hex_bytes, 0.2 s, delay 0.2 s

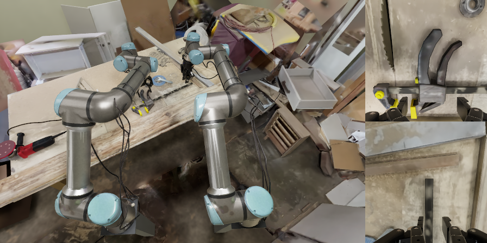R 3 954 962, -15 98 -9, 51 0 -86, 32. L -260 955 840, 17 94 -30, 86 0 51, 75. Camera 1034, -1 84 55, 100 2 0

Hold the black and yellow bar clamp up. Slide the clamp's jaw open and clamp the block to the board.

8027FF893800800800A207FE7FE886800800800231
